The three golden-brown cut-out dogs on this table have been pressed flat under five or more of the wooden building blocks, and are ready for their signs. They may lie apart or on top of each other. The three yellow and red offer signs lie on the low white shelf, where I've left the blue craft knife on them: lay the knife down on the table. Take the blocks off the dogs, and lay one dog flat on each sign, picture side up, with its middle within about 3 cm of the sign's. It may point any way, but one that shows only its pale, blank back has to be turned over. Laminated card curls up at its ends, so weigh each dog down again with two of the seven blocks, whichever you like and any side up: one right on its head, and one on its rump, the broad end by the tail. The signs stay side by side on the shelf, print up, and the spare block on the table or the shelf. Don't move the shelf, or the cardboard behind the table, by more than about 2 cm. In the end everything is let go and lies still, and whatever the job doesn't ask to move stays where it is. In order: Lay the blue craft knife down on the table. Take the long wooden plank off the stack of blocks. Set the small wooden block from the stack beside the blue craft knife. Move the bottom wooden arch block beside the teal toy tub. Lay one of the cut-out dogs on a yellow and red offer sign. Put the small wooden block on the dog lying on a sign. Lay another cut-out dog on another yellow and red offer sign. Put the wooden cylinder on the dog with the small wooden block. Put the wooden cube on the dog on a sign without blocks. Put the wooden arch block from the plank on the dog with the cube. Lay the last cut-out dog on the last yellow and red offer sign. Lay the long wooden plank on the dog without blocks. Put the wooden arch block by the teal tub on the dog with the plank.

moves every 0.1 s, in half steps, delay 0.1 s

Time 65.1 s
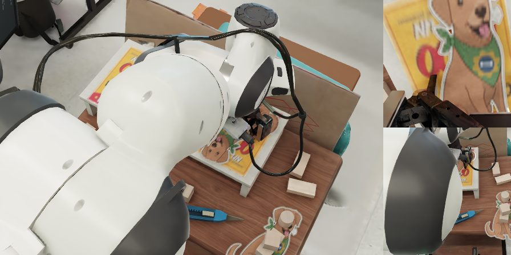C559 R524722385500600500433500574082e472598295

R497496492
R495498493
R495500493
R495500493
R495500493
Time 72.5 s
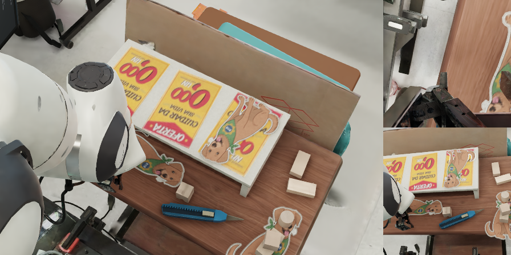C559 R460729362501600500520500598062e445577287

R477504539498440502500
R475508542498440502500
R475510542496440503500
R475510542494440503500
R475510542494442503500
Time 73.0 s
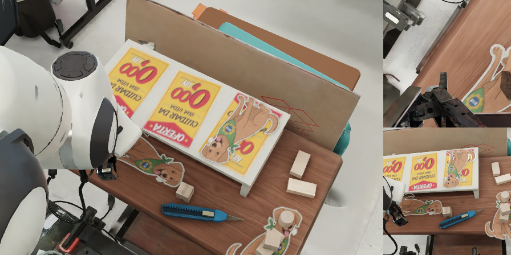C559 R454729369502600501480499598062e445579290

R486508532496456503500
R488508528496460503500
R489508524496464503500
R489508524494464503500
R491508521494470503500
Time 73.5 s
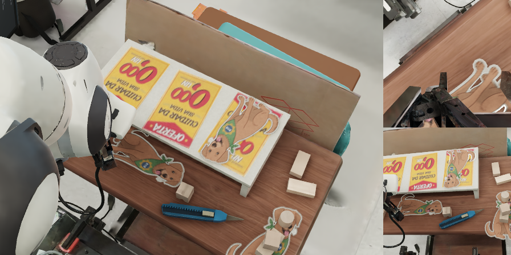C559 R451729373502600502460499592062e446581292

R495510519496472503500
R496514517496472503500
R496518515496470503500
R496520515497468505500
R498516512497476505500
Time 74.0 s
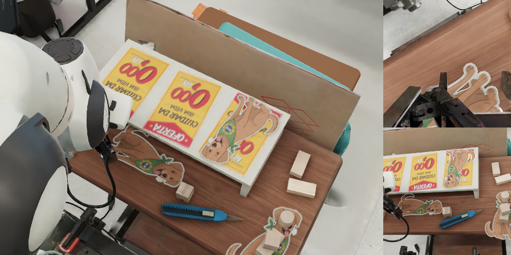C559 R449731376502600501446500584062e447582294

R499512510497484505500
R503508508496490503500
R503504508498492502500
R503502506498494502500
R503502506496496503500
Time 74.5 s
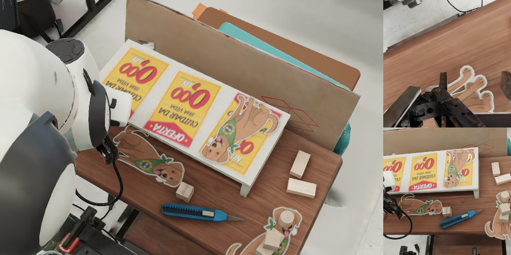C559 R449732376501600501441500581062e448583295

R505504503
R503504504
hold
hold
hold
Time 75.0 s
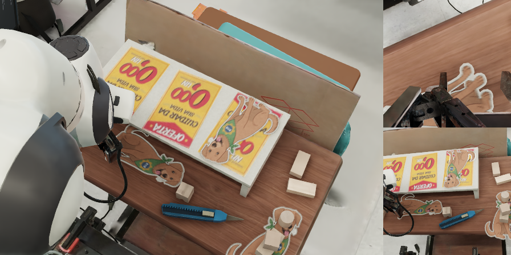C559 R449733377500600500440500580062e449584296

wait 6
R500510498
R499522496
R499530496
R500536498
R500536502
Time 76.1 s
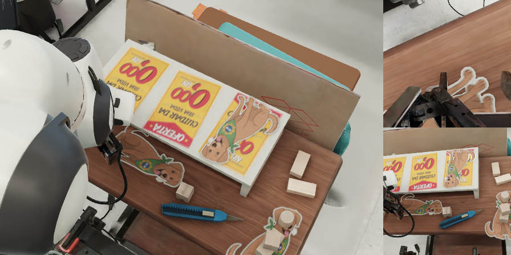C559 R449735375499600497440502580062e450586297

R499532506504498497500
R497530510506498497500
R498528512508500497500
R498526514508500499500
R498520514506502499500
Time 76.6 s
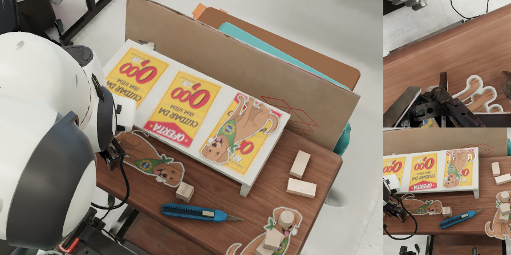C559 R449739375499600497439502579062e451587299

R498516514506502499500
R500512514506502497500
R500510512506500497500
R500508512506500497500
R498508512506500497500
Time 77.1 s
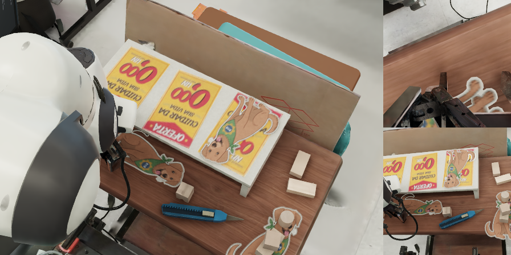C559 R449740375499600497439502579062e451588300

R497508510506502497500
R499506506
R498504502502500500460
R500500500500500500460
R502498500500500500460
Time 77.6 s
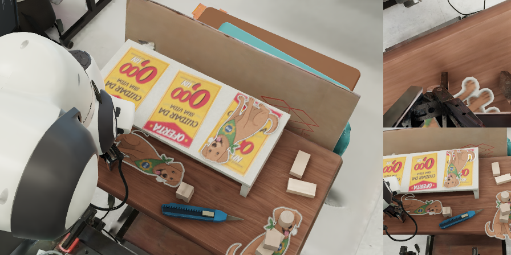C559 R448741376500600500440501580050e451589301

R502498500500500500460
R502498500500500500466
R501494494500500500475
R499496492500500500484
R499496492500500502494
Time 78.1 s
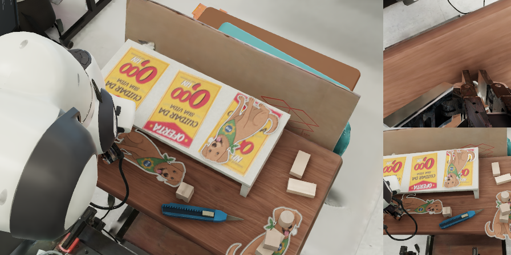C559 R449741377501600500440500580007e451589301

R499496492
R499496492
R499496490
R499498490
R499498490
R499496490
R499496492
R499496492
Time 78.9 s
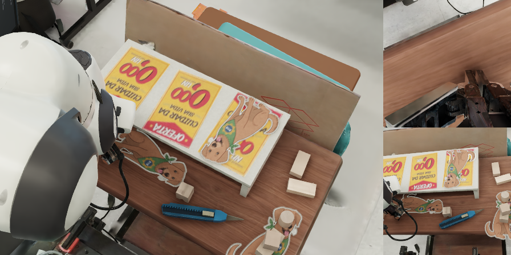C559 R449741377500600501440500580008e451589301

R499496492
R499496494
R499496496
hold
R498496502
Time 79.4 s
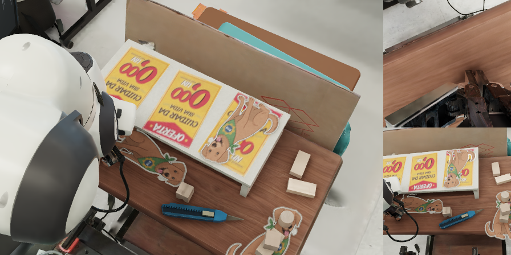C559 R449741376500600500440500580008e451588300

R499496504
hold
hold
hold
hold
